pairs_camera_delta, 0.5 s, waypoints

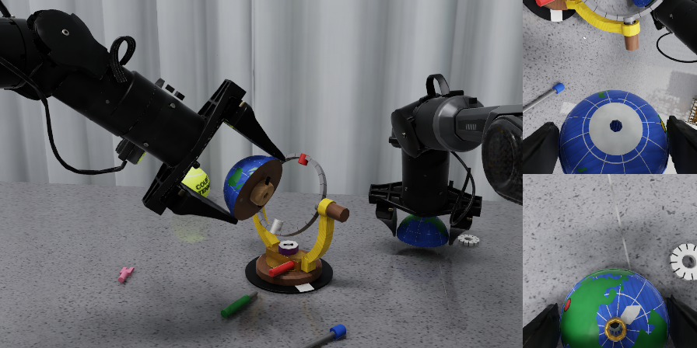R 230 78 897, 17 63 76, 95 11 -30, 72. L -14 9 641, 75 51 43, 57 -82 -1, 73. Camera 391, 0 -95 -32

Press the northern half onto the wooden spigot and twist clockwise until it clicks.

R: position x=-29 y=-63 z=-57 rotation rx=+12.3 ry=-3.3 rz=+5.9 grip=-40 | L: position x=-9 y=+41 z=+1 rotation rx=-18.3 ry=-4.4 rz=-3.1 grip=-40
